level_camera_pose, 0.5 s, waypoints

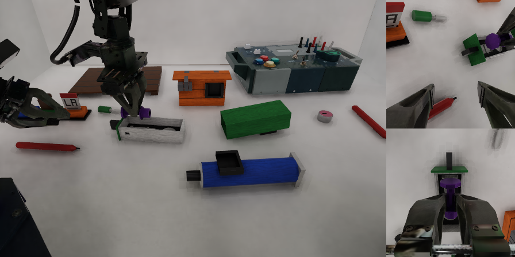R -129 260 418, 1 100 0, 14 0 99, 10. L -278 255 383, 66 64 39, 75 -54 -39, 49. Camera 324, -1 60 80, 100 1 0
R468565354501600500514500599010 L431564346566564539575446461049

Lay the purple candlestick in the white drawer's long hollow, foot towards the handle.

R469569354502600500514500599000 L431564346566564539575446461050
